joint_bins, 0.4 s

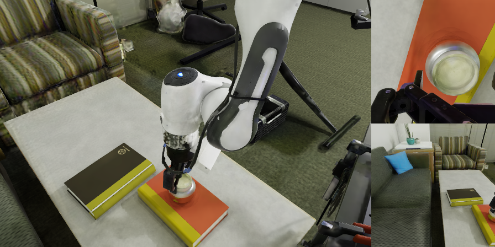R joints -15 66 16 -105 -56 164 34, 536 67 120, 0 1 -100, -17 99 1, 89. Camera 236 446 756, 45 -60 -66, -80 -60 0

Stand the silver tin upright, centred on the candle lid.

117 107 140 111 128 120 127 255
